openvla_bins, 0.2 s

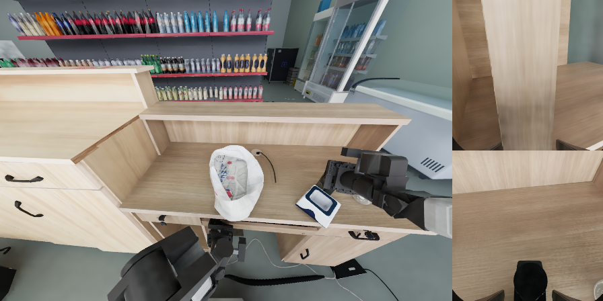R 405 124 498, 22 -11 97, 97 13 -20, 61. L -62 329 591, 8 -30 95, -3 95 30, 61. Camera 493, -2 -78 -62

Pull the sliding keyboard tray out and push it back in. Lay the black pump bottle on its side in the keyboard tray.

128 128 128 128 128 128 78 129 127 127 128 129 127 137
